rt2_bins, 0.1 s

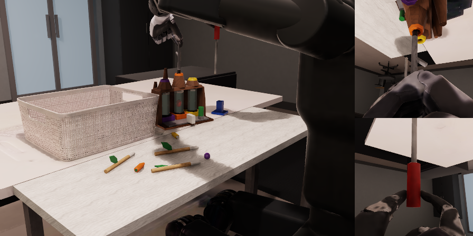R 529 -198 328, 48 -62 -61, 79 61 0, 17, tips 6 97 169, 8 139 178, -12 101 122, -23 102 122, -37 101 124. L 601 -92 268, -29 -67 -68, 92 -39 -1, 9, tips 29 115 161, 30 151 165, 30 111 106, 50 114 101, 65 118 97. Camera -250 746 357, 69 -67 -28, -70 -72 0

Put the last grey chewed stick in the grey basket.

0 128 128 128 128 128 128 255 128 128 128 128 128 128 128 128 128 128 128 128 128 128 128 129 129 132 128 127 128 255 128 128 128 128 128 128 128 128 128 128 128 128 128 128 128
